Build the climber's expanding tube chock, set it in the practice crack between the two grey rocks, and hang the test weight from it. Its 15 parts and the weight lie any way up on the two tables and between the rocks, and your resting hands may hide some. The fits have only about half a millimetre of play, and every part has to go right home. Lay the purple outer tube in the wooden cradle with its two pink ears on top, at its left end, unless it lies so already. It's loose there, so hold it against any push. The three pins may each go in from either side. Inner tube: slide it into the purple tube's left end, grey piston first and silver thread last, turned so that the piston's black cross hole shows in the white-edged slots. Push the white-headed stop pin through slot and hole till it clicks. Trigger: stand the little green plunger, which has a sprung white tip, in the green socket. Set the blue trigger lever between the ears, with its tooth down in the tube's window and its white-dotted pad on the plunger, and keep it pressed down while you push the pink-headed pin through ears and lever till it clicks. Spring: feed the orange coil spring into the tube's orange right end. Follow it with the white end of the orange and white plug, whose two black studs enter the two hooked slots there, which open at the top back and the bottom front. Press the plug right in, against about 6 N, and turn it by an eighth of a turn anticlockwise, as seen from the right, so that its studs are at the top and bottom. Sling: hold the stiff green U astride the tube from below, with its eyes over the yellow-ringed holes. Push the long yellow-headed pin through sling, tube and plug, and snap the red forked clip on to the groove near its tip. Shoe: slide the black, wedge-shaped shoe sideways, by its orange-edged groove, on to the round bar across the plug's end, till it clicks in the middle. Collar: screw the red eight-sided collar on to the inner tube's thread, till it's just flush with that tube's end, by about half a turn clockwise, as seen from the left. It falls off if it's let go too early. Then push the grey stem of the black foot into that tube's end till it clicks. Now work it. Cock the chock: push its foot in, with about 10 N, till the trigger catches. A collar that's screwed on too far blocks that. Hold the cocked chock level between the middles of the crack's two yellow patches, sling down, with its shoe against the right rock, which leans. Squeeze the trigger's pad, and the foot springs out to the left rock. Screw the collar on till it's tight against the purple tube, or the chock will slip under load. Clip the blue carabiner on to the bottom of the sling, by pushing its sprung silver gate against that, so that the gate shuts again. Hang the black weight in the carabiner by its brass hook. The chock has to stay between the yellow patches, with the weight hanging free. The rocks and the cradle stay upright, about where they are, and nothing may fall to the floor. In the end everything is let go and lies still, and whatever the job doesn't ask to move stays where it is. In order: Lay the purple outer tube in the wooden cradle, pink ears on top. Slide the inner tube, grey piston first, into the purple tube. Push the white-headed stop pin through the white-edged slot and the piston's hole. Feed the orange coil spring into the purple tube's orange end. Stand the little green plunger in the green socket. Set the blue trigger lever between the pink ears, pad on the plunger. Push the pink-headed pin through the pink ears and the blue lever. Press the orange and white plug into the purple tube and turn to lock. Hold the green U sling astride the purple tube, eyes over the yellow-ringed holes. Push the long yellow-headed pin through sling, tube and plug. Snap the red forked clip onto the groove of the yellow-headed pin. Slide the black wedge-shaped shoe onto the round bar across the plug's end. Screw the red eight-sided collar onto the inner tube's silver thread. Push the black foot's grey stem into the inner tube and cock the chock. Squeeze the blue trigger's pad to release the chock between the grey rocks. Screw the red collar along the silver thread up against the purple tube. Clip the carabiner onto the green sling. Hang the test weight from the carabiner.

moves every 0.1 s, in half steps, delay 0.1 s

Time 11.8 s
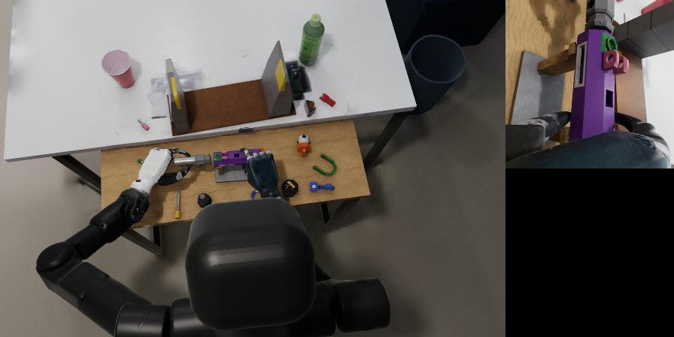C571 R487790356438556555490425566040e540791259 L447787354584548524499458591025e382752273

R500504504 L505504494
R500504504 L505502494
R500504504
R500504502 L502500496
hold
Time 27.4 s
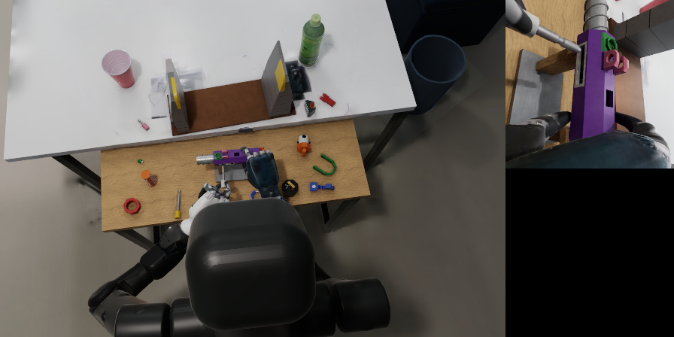C571 R488790357438556555491425565040e540791259 L475788335523537590578437506014e404781253

hold
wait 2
L504502504496498500490
L507504507492498501490
L505500507
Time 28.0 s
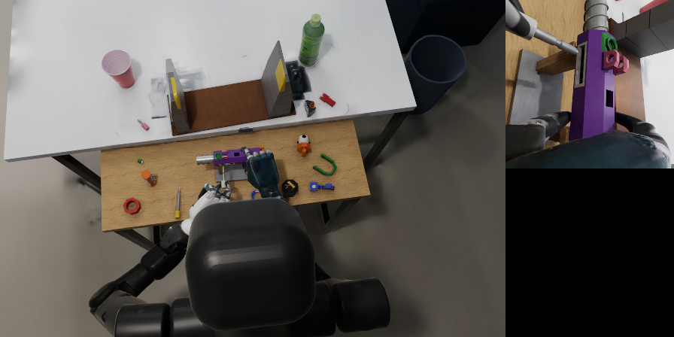C571 R488790357438556555491425565040e540791259 L475790335523539589578438508014e405782252

L504494502e513510489
L502496502e513510487
L500496498
hold
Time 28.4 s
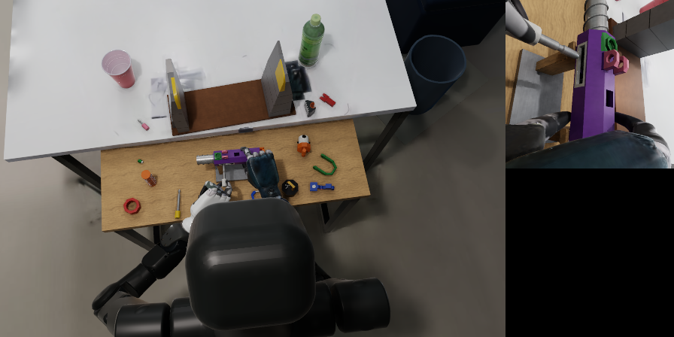C571 R488790357438556555491425565040e540791259 L476790336522541589578438509014e406783251

hold
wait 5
L498498502
L495494506
L497494508e519512488
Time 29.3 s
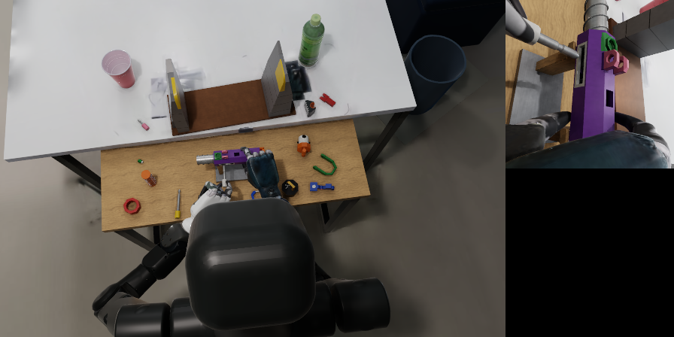C571 R488790357438556555491425565040e540791259 L476789336522540589578438509014e407783251

L499498508e528516482
L499498508
L501502508500500496490
L499502512e527514490
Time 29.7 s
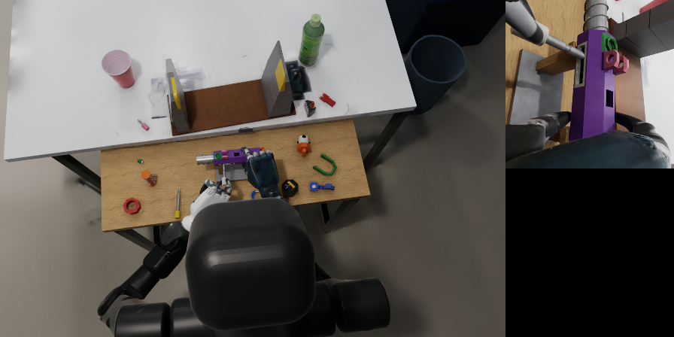C571 R488790357438556555491425565040e540791259 L476789337522540589578438509014e410785249

L499504512e531516491
L499500514
L499500516
L499502510
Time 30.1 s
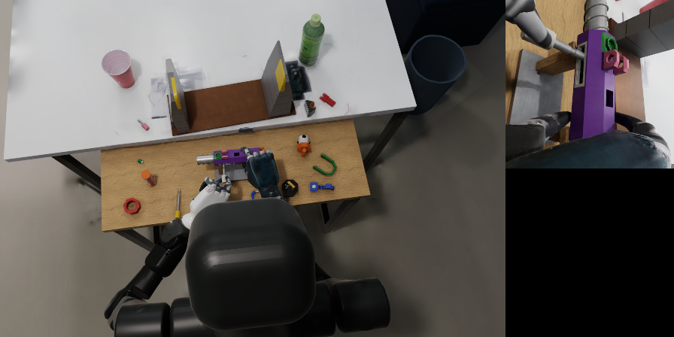C571 R488790357438556555491425565040e540791259 L475789339523539589577437508014e414787248

L499500506e516508495
Le515508493
hold
hold
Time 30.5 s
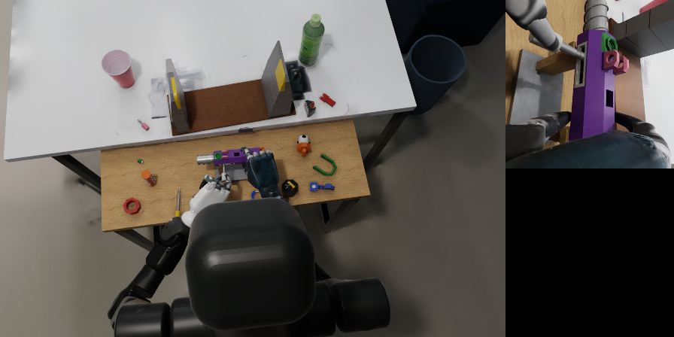C571 R488790357438556555491425565040e540791259 L475789341523540589577437508014e415787249

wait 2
L499502512
L500500522
L497500530
L497500530
